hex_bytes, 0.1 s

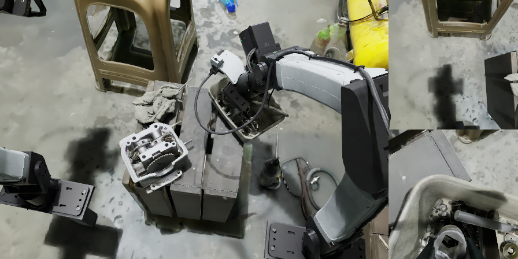R 84 659 426, -35 89 30, 63 -1 78, 22. L -341 411 467, 11 89 44, 98 -2 -21, 98. Camera 720, -1 89 45, 100 1 0

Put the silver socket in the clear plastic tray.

800800800800800800FFF800800800800800800000
